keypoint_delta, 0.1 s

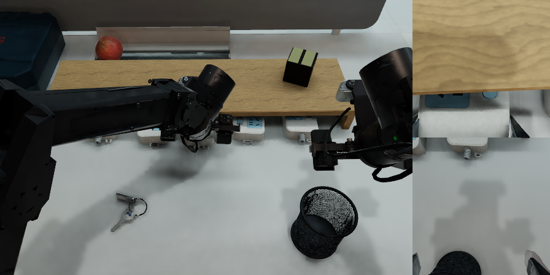R 232 456 334, 0 89 45, 100 0 1, 87. L -18 577 490, 2 83 55, 100 1 -5, 70. Camera 607, 0 77 64, 100 0 0

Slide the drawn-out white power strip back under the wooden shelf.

R500500500495500500504500500 L500502508516501499481499501
